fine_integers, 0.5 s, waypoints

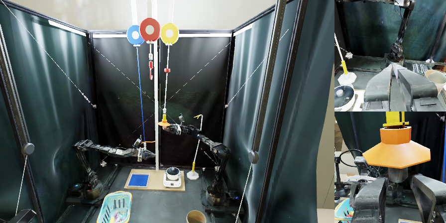R 181 -77 538, -25 94 21, 96 27 -4, 29. L 18 -10 396, 12 -99 -5, -99 -12 10, 0. Camera -999 -168 1026, 96 6 -28, 6 -100 1
18132,-7745,53804,-8957,-11260,-10604,2868,1773,-999,39574,13752,-11047,11989,0

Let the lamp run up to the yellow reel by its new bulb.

19713,-9898,60751,-9689,-11037,-11648,0,-3012,-1225,36380,13720,-12309,9880,0
